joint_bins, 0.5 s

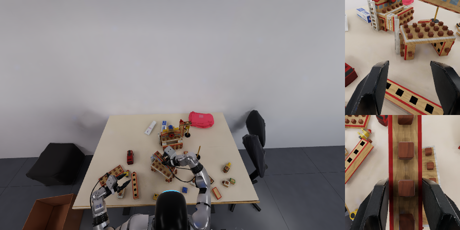R joints -89 -31 25 17 93 85 -13, 328 45 182, 28 68 -68, 79 -56 -24, 31. L joints 7 53 44 -7 -42 27 -71, 228 265 160, 69 -68 -24, -70 -72 2, 45. Camera -61 -8 1004, 70 1 -72, 2 -100 1

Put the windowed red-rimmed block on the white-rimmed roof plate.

89 149 203 160 89 117 177 0 128 127 128 126 128 129 130 144
